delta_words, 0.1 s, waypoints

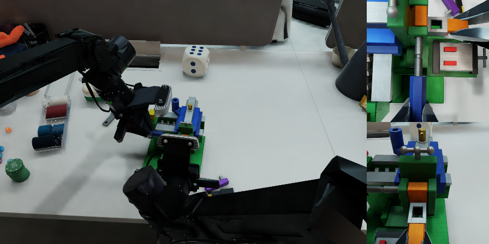R -3 516 367, 14 34 93, 99 0 -15, 14. L -79 493 425, 49 87 -9, -16 -1 -99, 14. Camera 616, 0 73 68, 100 0 0

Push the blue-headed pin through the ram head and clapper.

R right 0 tipaway 0 close 14 L right 5 tipaway 0 close 14
